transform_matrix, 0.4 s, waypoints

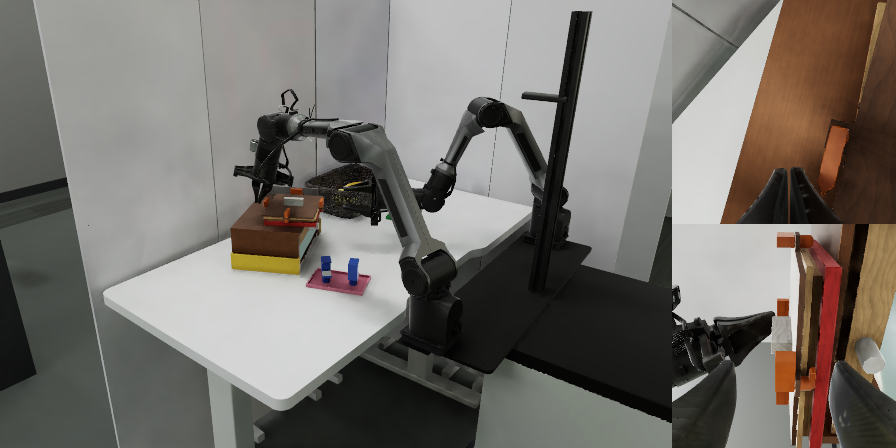R 393 49 145, 78 62 0, 0 0 -100, 45. L 535 226 164, 42 -12 -90, -68 -70 -22, 0. Camera -441 1112 636, 59 -71 -38, -77 -64 1
right matrix: 0.622 0.002 0.783 0.393 -0.783 0.001 0.622 0.049 0.001 -1.000 0.002 0.145; gripper: 0.045
left matrix: 0.600 -0.680 0.421 0.535 -0.706 -0.698 -0.121 0.226 0.376 -0.225 -0.899 0.164; gripper: 0.000

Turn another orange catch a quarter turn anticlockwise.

right matrix: 0.622 0.002 0.783 0.393 -0.783 0.002 0.622 0.049 0.000 -1.000 0.003 0.145; gripper: 0.046
left matrix: 0.597 -0.681 0.424 0.516 -0.705 -0.697 -0.128 0.217 0.383 -0.222 -0.897 0.151
